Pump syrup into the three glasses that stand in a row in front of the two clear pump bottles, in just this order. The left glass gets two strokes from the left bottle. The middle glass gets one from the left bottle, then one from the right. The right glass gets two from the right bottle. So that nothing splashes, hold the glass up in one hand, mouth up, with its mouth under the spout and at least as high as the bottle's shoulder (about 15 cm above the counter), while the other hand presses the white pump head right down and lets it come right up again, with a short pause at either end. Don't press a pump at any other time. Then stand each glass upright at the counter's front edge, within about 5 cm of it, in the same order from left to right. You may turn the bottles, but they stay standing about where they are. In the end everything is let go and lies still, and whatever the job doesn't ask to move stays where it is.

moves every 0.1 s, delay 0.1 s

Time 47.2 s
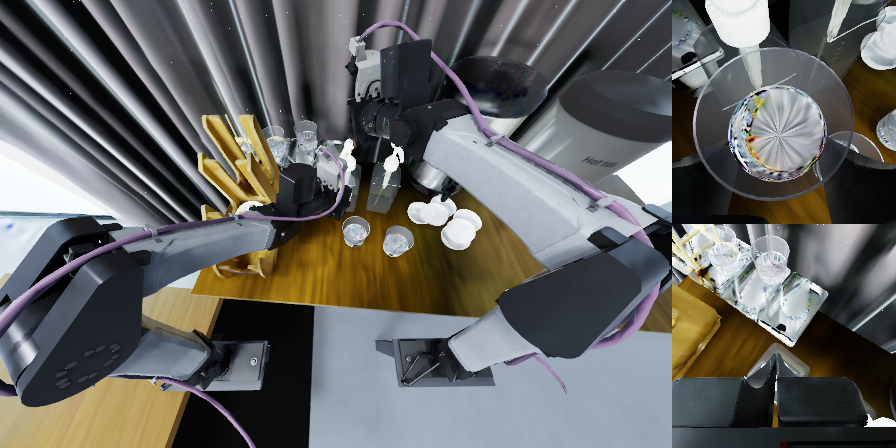C559 R507573363453541578586500551000 L503611341560536571577499436070

R497487498
R497487498
R497487498503500501500
R498497499503500501500
R499507499503500501500
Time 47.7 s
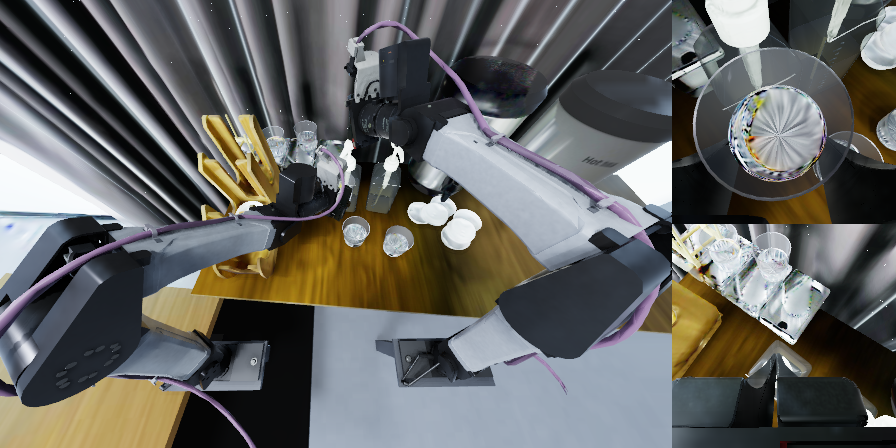C559 R506573362453541578586500552000 L503611341560536571577499436070

R502534497496501498500
R505563492486501494500
R507578488481501492500
R509599484475501489500
R510611481472501487500
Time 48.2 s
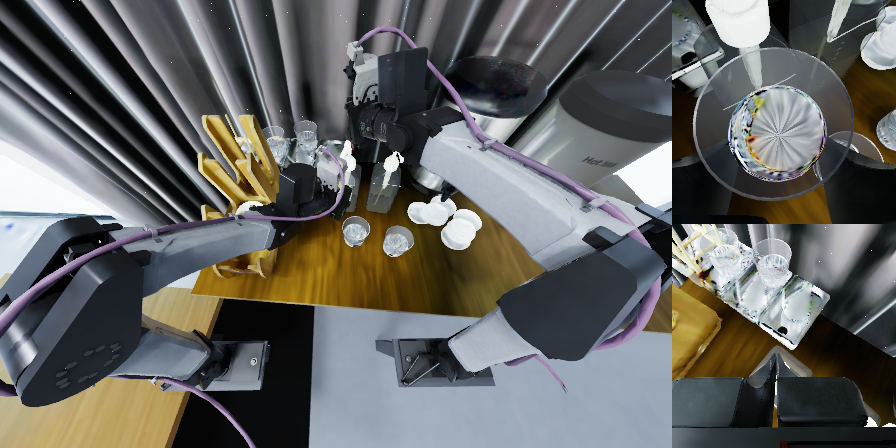C559 R506575363452539579586500552000 L503611341560536571577499436070

R512622479469501486500
R514627477467502485500
R515627474466502485500
R517628470466502485500
R518632467465502484500
